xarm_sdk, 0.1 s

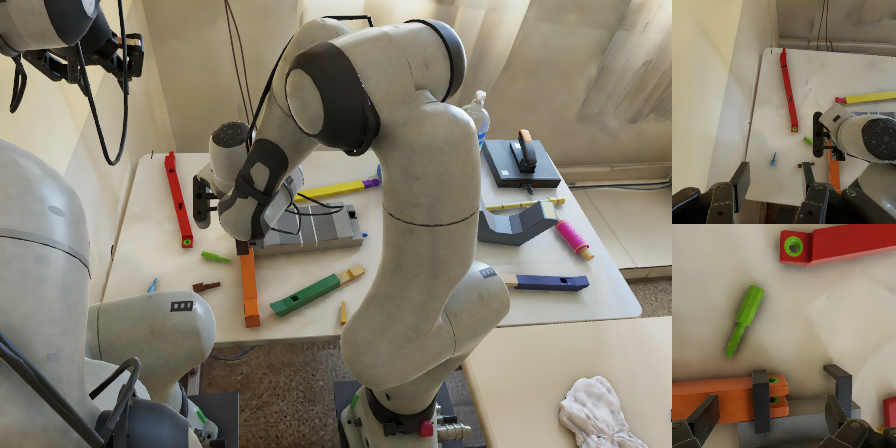R 435 70 47, 18 2 -98, 98 6 18, 87. L 312 223 530, 42 4 -90, 9 -100 0, 48. Camera -317 -1 922, 66 -13 -74, -12 -99 7
right.set_servo_cartesian([435.1, 69.7, 47.3, 169.7, -0.6, 93.5])
right.set_gripper_position(844)
left.set_servo_cartesian([312.2, 222.7, 530.4, -180.0, -25.2, 5.1])
left.set_gripper_position(461)

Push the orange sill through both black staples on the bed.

right.set_servo_cartesian([424.9, 78.4, 94.9, 165.3, -1.1, 85.8])
right.set_gripper_position(799)
left.set_servo_cartesian([312.2, 222.7, 530.5, -179.9, -25.2, 5.1])
left.set_gripper_position(462)
